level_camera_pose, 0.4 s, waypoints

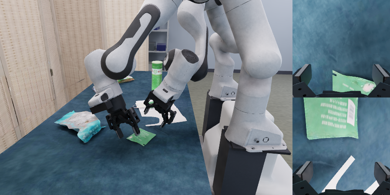R 33 418 777, -37 90 23, -74 -44 50, 85. L -66 416 646, 39 89 -23, -74 46 49, 85. Camera 469, 0 38 93, 100 0 0
R508605444463590523426456550085 L484604412539589477426546549085

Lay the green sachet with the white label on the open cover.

R507605443460589522427455551085 L484604412539589477426546550085
